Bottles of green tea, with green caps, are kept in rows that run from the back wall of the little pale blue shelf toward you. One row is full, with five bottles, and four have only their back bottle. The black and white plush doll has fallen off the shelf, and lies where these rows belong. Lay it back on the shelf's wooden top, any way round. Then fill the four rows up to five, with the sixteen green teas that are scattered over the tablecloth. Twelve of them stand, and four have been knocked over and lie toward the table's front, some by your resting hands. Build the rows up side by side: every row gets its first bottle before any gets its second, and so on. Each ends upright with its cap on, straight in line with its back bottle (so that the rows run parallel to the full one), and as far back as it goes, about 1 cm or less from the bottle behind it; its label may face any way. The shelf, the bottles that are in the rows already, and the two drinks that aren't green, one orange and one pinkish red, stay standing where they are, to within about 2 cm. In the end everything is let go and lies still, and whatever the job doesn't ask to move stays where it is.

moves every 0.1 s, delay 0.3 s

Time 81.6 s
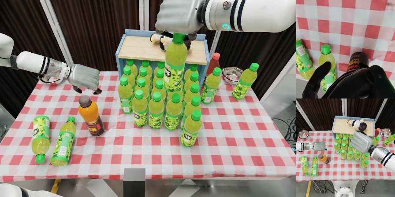C551 R518566354509597523407500537029e578496263 L437639369478596484597524509045e410547308

R441524490499495501490 L474533480494493506500
R445530494500495500490 L483522484496496504500
R455542500500495499490 L491512491498498503500
R462549505500495499490 L493506494
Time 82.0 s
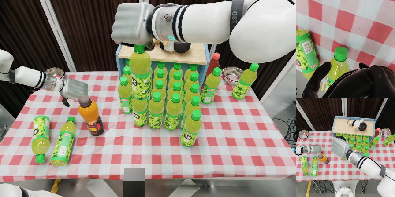C551 R493571349506597521405499530029e562495272 L422655364472591469591536523045e409554308

R476557510500496499490 L494503497
R484561513500495500490 L494502499
R493563516500496500490 L495502498
R497562516500496500490 L496502497
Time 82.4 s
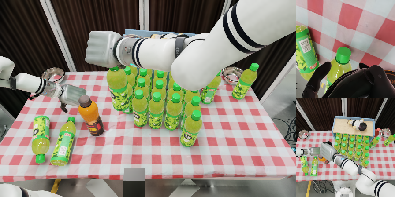C551 R475588349505597522403500524029e541502285 L420659361471589466589538524045e408556307

R500554514500496500490 L496502498
R502546513500497500490 L497501499
R502532510
R502521506
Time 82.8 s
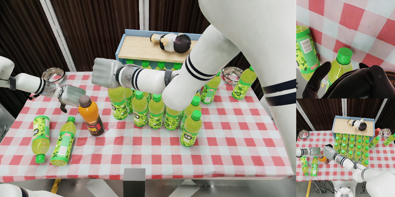C551 R473613356504598522402500519029e532521300 L419660361470589466589539524045e408556307

R500509502
R500503501
hold
hold
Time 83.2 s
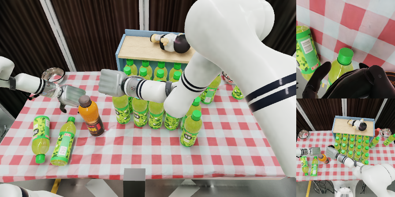C551 R474624359504598521402500518029e532532306 L419660361470589466589539524045e408556307

hold
hold
hold
hold
